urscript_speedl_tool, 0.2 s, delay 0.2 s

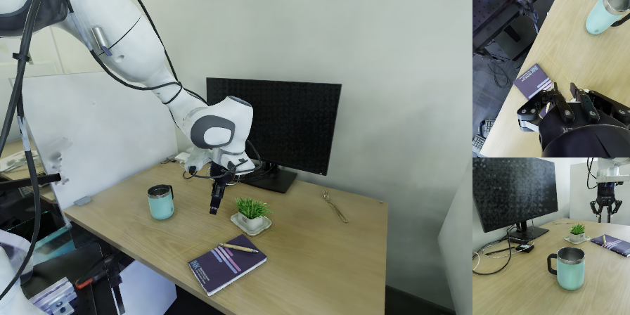R -79 448 626, -26 97 3, 7 -1 100, 36. Camera 600, -1 41 91, 100 2 0

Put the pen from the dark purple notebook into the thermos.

speedl(in_tool([-0.099, -0.037, 0.010, -0.06, 0.15, 0.20]), a=5)
rq_move(151)
